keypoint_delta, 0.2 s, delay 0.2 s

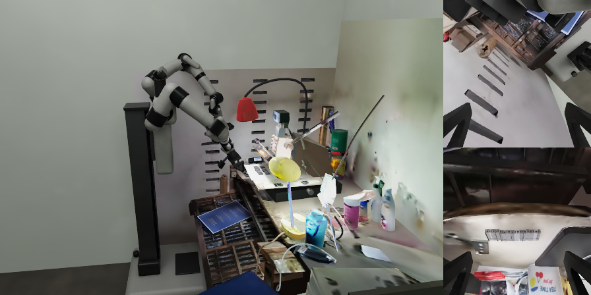R 114 818 1878, 47 87 13, -27 0 96, 87. L -23 647 1942, 0 100 2, -60 1 -80, 89. Camera 872, 0 34 94, 100 0 0

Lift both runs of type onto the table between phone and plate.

R502500499501499494500500503
